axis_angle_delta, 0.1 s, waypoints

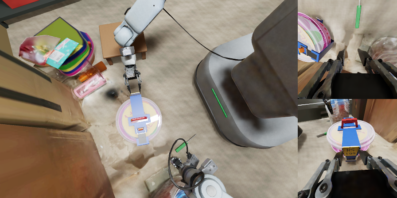R 408 -235 158, 18 82 -54, 98 -22 0, 49. L 365 174 172, 15 -16 -98, -28 94 -19, 39. Camera 418 -16 937, -8 -19 -98, -92 39 0

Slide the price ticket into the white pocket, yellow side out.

right position: 0.0 0.0 -0.8; rotation: -0.12 -0.06 -0.99 0.6; gripper: 3.9
left position: 0.0 0.0 0.0; rotation: 0.95 0.32 0.01 0.3; gripper: 4.0
